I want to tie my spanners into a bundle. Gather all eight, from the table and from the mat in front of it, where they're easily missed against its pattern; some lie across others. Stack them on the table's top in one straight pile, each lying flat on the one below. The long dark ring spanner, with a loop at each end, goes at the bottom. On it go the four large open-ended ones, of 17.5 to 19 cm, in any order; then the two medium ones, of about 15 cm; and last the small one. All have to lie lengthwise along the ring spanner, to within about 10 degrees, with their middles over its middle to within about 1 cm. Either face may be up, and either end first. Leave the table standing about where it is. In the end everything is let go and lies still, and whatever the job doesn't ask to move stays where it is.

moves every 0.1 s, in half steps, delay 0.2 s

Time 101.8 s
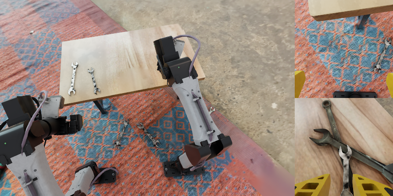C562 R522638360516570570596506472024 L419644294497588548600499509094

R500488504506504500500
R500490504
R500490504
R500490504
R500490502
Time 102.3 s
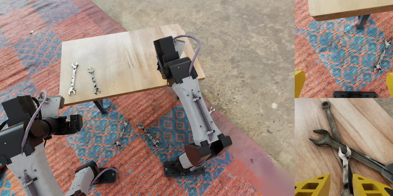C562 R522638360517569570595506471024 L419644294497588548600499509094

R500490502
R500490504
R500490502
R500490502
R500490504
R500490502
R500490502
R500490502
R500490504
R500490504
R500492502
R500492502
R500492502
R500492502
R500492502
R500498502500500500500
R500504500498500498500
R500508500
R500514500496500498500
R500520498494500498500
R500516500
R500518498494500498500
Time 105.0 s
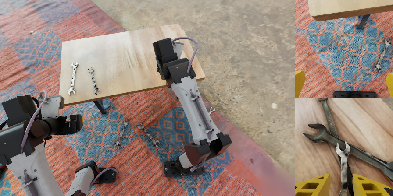C562 R522641359518571568595504470024 L419644294497588548600499509094

R500520498494500498500
R500522496494500496500
R500518496494500498500
R500516496
R500514498496500498500
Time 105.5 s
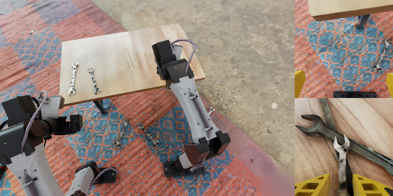C562 R522645359519574565595501470024 L419644294497588548600499509094

R500516496494500498500
R500500500500500500500
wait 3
R500498500
R500496500
R500496500502500500476
R500496500502500500476
R500498498500500500492
R500498498498500500492
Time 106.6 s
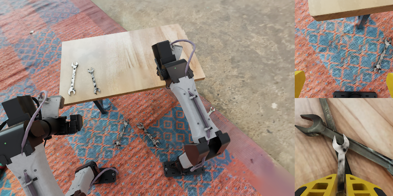C562 R522646359520573565595501470008 L419644294497588548600499509094

R500498498500500500492
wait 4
R500488500502500502492
R500478502506500502492
R498462504510500505492
R498446506514500505492
R485426507519490508492
R474418504521482510492
R443438491516460505492
R417454479510442501492
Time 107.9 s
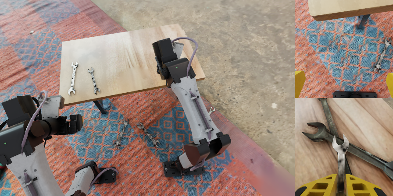C562 R522641359517571568596504471008 L419644294497588548600499509094

R418476473504440498492
R432494470500446498492
R458508477498462496492
R475512482496476496492
R487500487500484498492
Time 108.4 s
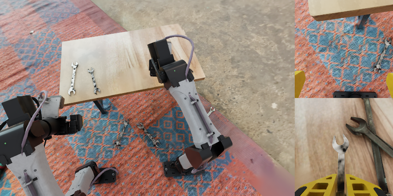C562 R509640356497572570600505499008 L419644294497588548600499509094

R495486492504490500492
R496482494506492502492
R496480494506494502492
R498480494506496502492
R498480494508496503492
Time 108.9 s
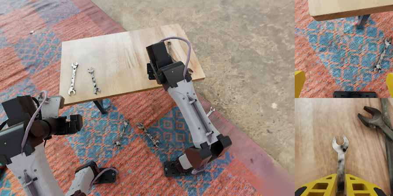C562 R507643355494574567600503506008 L419644294497588548600499509094

R498480494508496503492
R500480494508496503492
R498476494508496503492
R498474494508496503492
R500474494508496503492
R500472494508496503492
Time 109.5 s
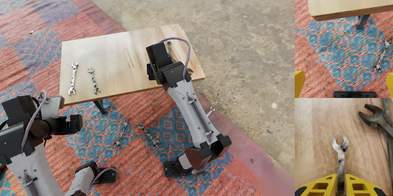C562 R507644355494575566600503506008 L419644294497588548600499509094

R498474494508496503492
R498474494508496503492
R500474494508496503492
R498474494508496503492
R498474494508496503492
R500474494508496503492
R500474494508496503492
R498474494508496503492
R498474494508496503492
R498472494508496503492
R500474494508496503492
R500472494508496503492
R500474494508496503492
R500480494508496503492
R501486492506496500492
R501488492
R501490492504496500492
R501490492504496500492
R501490492
R501494492502496500492
R501492492
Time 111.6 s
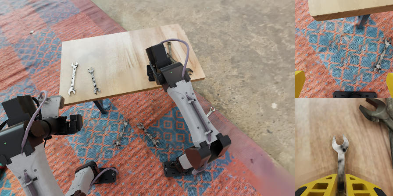C562 R507646354495576564600502506008 L419644294497588548600499509094

R501490492504496500492
R501498490502496500492
R501502490500496500492
R500500500500500500492
hold
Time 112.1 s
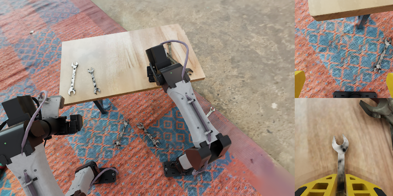C562 R507647354495577564600502506008 L419644294497588548600499509094

hold
hold
R500500500500500500516
R500500500500500500516
R500500500500500500512
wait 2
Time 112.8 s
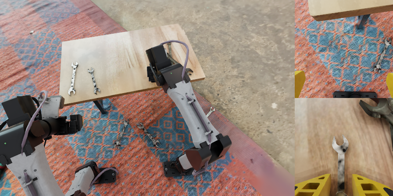C562 R507647354495577564600502506023 L419644294497588548600499509094

hold
R500490502502500500500
R498480504506500502500
R498462506510500505500
R497446508513500507500
R505428514518490505511
R512424519516482505511
R532434527512462497505
R551446536509446491500
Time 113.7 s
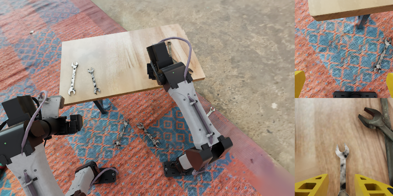C562 R507641355492573568600504507031 L419644294497588548600499509094

R561464539507430485500
R559472539511416483500
R550480532517412487500
R540482527523412490500
R523490518522422496500
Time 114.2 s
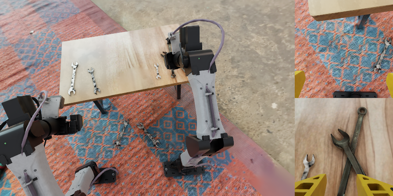C562 R525635363479573565595498533034 L419644294497588548600499509094

R513496513520432500500
R500504506514450503500
R492506503510464505500
R488496499508476505500
R490494497506486504500
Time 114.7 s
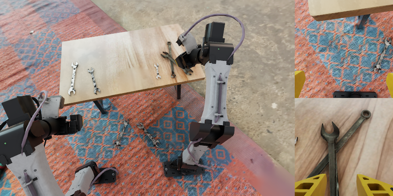C562 R533638366459571557577494564034 L419644294497588548600499509094

R496492502506492504500
R498492502506494504500
R498492502504494504500
R498492502504494504500
R500492502504496504500
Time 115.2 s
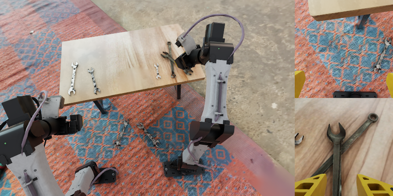C562 R532639365455571555573494568034 L419644294497588548600499509094

R500492502504496504500
R500492502504496504500
R500492502504496504500
R500492502504496504500
R500492502504496504500
R500492502504496502500
R498494502
R500494502
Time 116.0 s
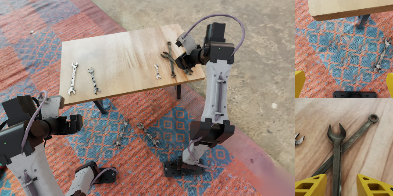C562 R532638365454570554572494569034 L419644294497588548600499509094

R500494502
R500494502
R500494502
R500494502
R500494502
R500494502
R500494502
R502494502
R500494502
R500494500
R500500500500500500500
R502506498498500502500
R502510498
R502516498496500502500
R500524496492500501500
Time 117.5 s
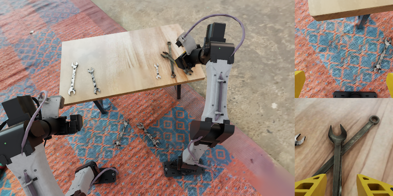C562 R532638365453569554572494570034 L419644294497588548600499509094

R500522496492500501500
R500526494492500501500
R500530494490500501500
R500530494490500501500
R500526494492500501500
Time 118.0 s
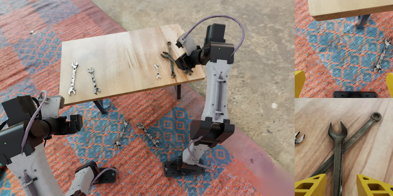C562 R532640365452570553572497570034 L419644294497588548600499509094

R501530492490500501500
R501528492490500501500
R501526492492500501500
R501530492490500501500
R501528492490500501500
